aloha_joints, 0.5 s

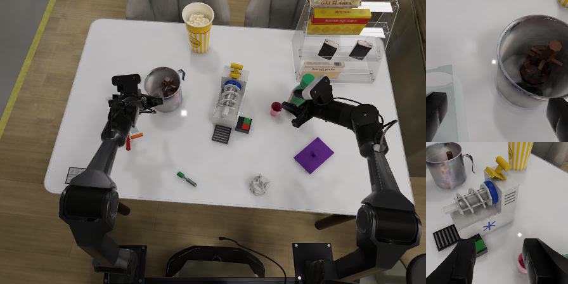R joints -5 102 -83 61 47 -81, 461 -176 241, 55 65 -53, 76 -65 0, 38. L joints -4 109 -80 12 27 -21, 489 293 160, 68 7 -73, 11 -99 1, 84. Camera 13 40 978, 38 1 -92, 6 -100 1
[-0.071, 1.896, -1.401, 0.213, 0.469, -0.375, 0.94, -0.090, 1.774, -1.449, 1.065, 0.828, -1.418, 0.43]

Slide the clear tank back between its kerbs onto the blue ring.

[0.036, 1.824, -1.208, 0.397, 0.517, -0.671, 1.00, -0.090, 1.774, -1.449, 1.065, 0.828, -1.418, 0.43]
